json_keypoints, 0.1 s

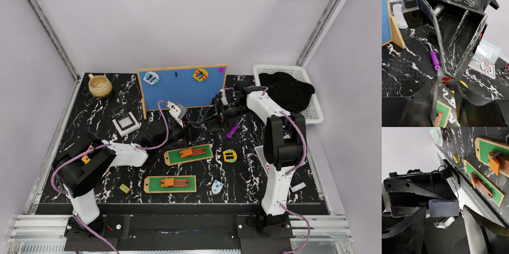R 341 -92 168, -10 91 -39, -19 -40 -89, 49. L 334 -77 165, 54 -84 -1, -78 -51 36, 19. Camera -124 -21 889, 54 -2 -84, 0 -100 2
{"right": {"points": [352.5, -201.5, 215.6, 347.4, -77.8, 199.3, 334.4, -105.7, 137.6]}, "left": {"points": [269.5, 24.3, 166.1, 318.8, -86.7, 171.8, 349.5, -66.9, 157.7]}}

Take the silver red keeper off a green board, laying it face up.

{"right": {"points": [353.9, -234.4, 231.1, 348.4, -110.8, 214.9, 334.1, -138.5, 153.8]}, "left": {"points": [268.4, 24.7, 167.2, 323.0, -83.1, 169.9, 344.5, -68.9, 159.9]}}
